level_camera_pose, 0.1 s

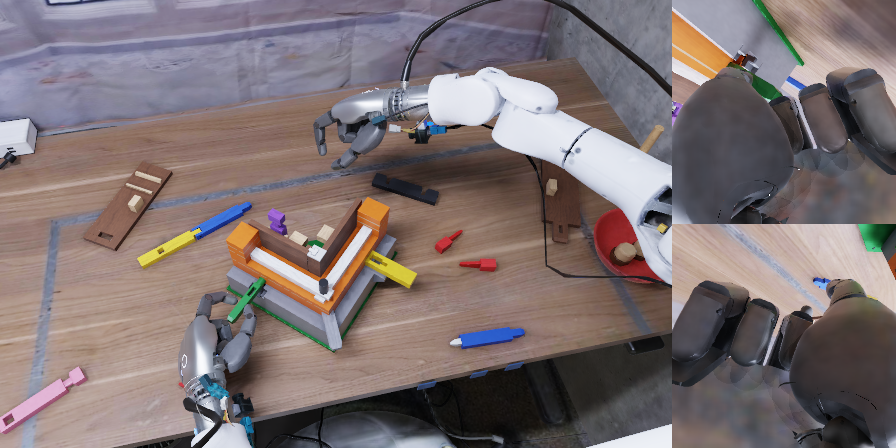R -12 710 624, -41 88 -22, 51 3 -86, 26, tips -31 -140 247, -30 -175 249, -8 -135 151, 11 -139 143, 32 -146 135. L -159 809 389, 45 38 81, -88 3 47, 16, tips -20 154 238, -19 176 237, 0 141 147, 18 144 139, 35 150 128. Camera 883, 0 83 56, 100 0 0
R497678406459588478551503414026t500500500i500500500m500500500r500500500l500500500 L460702347545538581412503547016t500500500i500500500m500500500r500500500l500500500

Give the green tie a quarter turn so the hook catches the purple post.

R497678406459589478551503414028t500499500 L460703347545538580412504547017
